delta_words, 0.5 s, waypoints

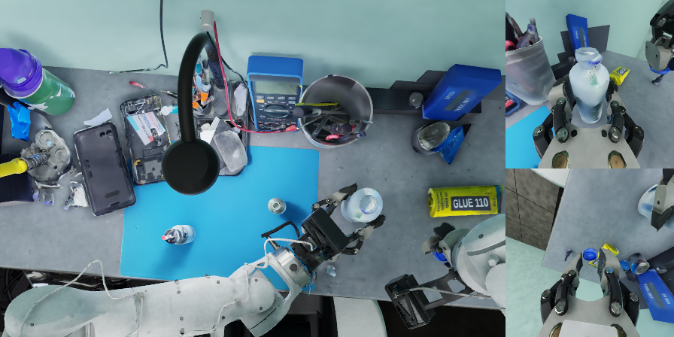R 262 780 -53, 1 100 -2, -50 3 86, 28. L 144 805 28, 76 2 64, 64 -1 -76, 56. Camera 890, -6 99 11, 100 6 0

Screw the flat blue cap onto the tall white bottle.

R left 67 up 79 away 57 tipaway 1 ccw 9 close 28 L right 0 close 41
